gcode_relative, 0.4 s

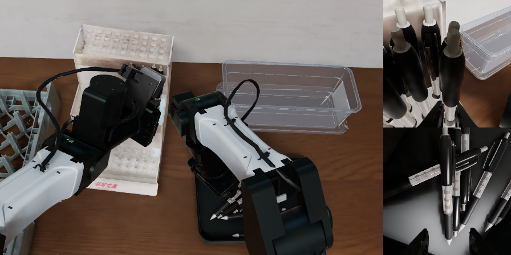R 372 -165 68, -9 -36 -93, -78 -55 29, 32. L 489 -17 199, 73 -53 -44, -58 -81 1, 9. Camera 2 -7 879, 53 -10 -84, -4 -100 9

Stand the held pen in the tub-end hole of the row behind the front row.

T1 G91 G1 X-3.2 Y-0.4 Z-10.9 A0.0 B1.8 C0.0 S26.1
T2 G91 G1 X0.6 Y0.0 Z0.2 A0.1 B0.1 C0.4 S21.3
